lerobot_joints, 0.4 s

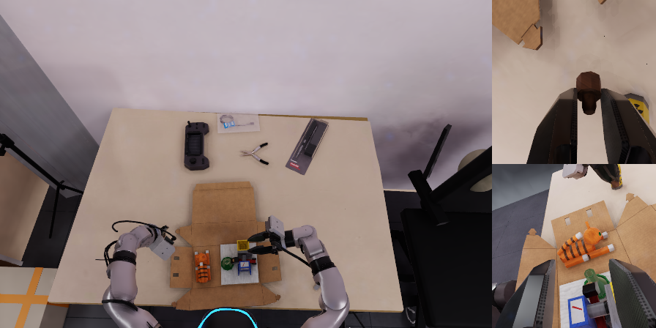R joints -82 -59 73 28 81 16 76, 304 -42 167, -15 95 -26, 93 4 -37, 35. L joints -100 70 -116 40 -2 -40 -34, 348 266 61, 31 -8 -95, -71 64 -29, 16. Camera 67 -23 1098, 48 1 -87, 5 -100 2
{"right_j1.pos": -82.1, "right_j2.pos": -58.7, "right_j3.pos": 73.3, "right_j4.pos": 27.7, "right_j5.pos": 81.4, "right_j6.pos": 15.8, "right_j7.pos": 75.7, "right_grip.pos": 43, "left_j1.pos": -99.8, "left_j2.pos": 69.7, "left_j3.pos": -115.9, "left_j4.pos": 39.6, "left_j5.pos": -1.6, "left_j6.pos": -40.4, "left_j7.pos": -33.6, "left_grip.pos": 20}

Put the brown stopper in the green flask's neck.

{"right_j1.pos": -82.1, "right_j2.pos": -58.7, "right_j3.pos": 73.3, "right_j4.pos": 27.7, "right_j5.pos": 81.4, "right_j6.pos": 15.8, "right_j7.pos": 75.7, "right_grip.pos": 44, "left_j1.pos": -99.1, "left_j2.pos": 79.3, "left_j3.pos": -111.9, "left_j4.pos": 30.1, "left_j5.pos": -7.6, "left_j6.pos": -46.1, "left_j7.pos": -22.8, "left_grip.pos": 2}
